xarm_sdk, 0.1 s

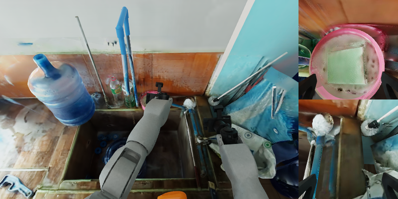R 590 -285 171, 79 -8 -61, 2 -99 16, 89. L 771 41 123, 63 20 -75, 6 -98 -21, 89. Base. Camera 162 58 897, 61 2 -79, 1 -100 -2
right.set_servo_cartesian([589.6, -285.0, 171.3, 165.5, -51.2, 12.6])
right.set_gripper_position(841)
left.set_servo_cartesian([771.3, 40.7, 122.6, -164.5, -39.2, -6.2])
left.set_gripper_position(844)
base.move(0.0, 0.0, 0.0)

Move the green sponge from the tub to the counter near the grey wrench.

right.set_servo_cartesian([589.6, -285.2, 171.5, 165.5, -51.2, 12.6])
left.set_servo_cartesian([770.9, 43.1, 121.4, -164.3, -39.1, -6.2])
base.move(-0.1, 0.2, 0.0)
